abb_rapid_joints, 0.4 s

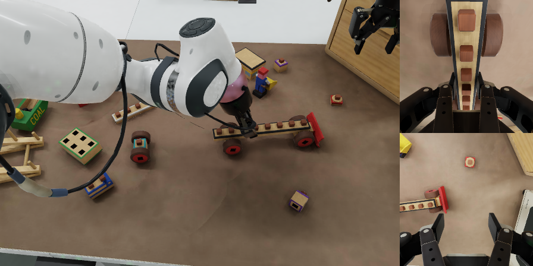R joints 16 7 -11 -96 -1 102 4, 597 -318 253, 0 0 -100, 6 -100 0, 66. L joints -19 22 -24 -114 -12 150 -130, 510 -65 57, 7 -37 -93, 98 20 0, 32. Camera -7 -2 703, 61 9 -79, 9 -100 -4
T_ROB_R: MoveAbsJ [15.6,6.6,-11.1,-96.5,-1.1,102.5,4.3], vmax, fine, tool0;
T_ROB_R: g_MoveTo 65.5;
T_ROB_L: MoveAbsJ [-19.0,22.2,-24.2,-113.5,-12.1,149.8,-129.6], vmax, fine, tool0;
T_ROB_L: g_MoveTo 31.7;

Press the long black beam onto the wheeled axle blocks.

T_ROB_R: g_MoveTo 65.7;
T_ROB_L: MoveAbsJ [-15.5,22.6,-26.9,-114.9,-15.7,150.9,-125.4], vmax, fine, tool0;
T_ROB_L: g_MoveTo 0.0;
